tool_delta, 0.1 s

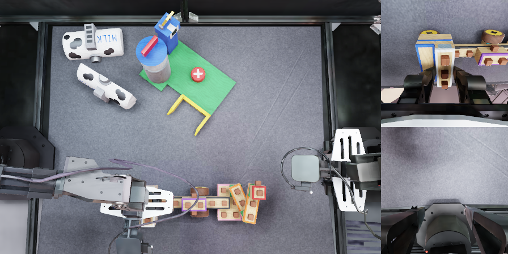R 299 650 -12, 0 100 1, 1 -1 100, 53. L -103 726 -107, 6 96 -27, 100 -6 1, 32. Camera 844, 0 99 12, 100 0 0

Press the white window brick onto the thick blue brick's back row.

R500500500500500500501 L497498497503501499468
